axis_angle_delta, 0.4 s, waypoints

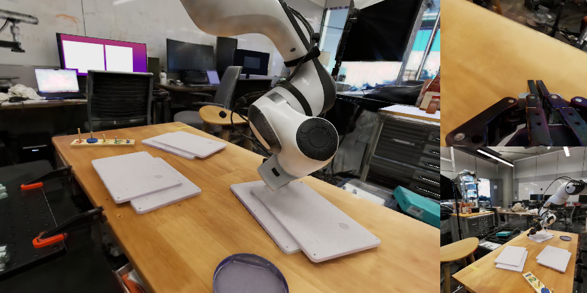R 697 -234 39, 66 50 -56, 59 -81 -3, 2. Camera 107 -541 333, 67 66 -34, 72 -69 8

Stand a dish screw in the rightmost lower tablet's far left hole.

position: -0.4 0.0 -0.5; rotation: -0.23 -0.94 0.25 2.3; gripper: 0.0
